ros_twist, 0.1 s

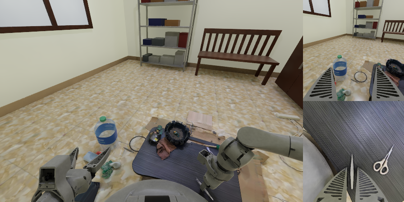R 320 -253 20, 7 4 -100, 50 -87 0, 26. L 341 254 294, 94 -1 -34, 0 -100 3, 119. Base. Camera 37 26 727, 84 -1 -55, -1 -100 1

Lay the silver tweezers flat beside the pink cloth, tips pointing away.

right_twist: {linear: {x: -0.001, y: -0.001, z: -0.004}, angular: {x: 0.00, y: 0.00, z: 0.00}}
right_gripper: {position: 0.025}
left_twist: {linear: {x: 0.000, y: 0.000, z: 0.000}, angular: {x: 0.00, y: 0.00, z: 0.00}}
left_gripper: {position: 0.119}
cmd_vel: {linear: {x: 0.000, y: 0.000}, angular: {z: 0.00}}
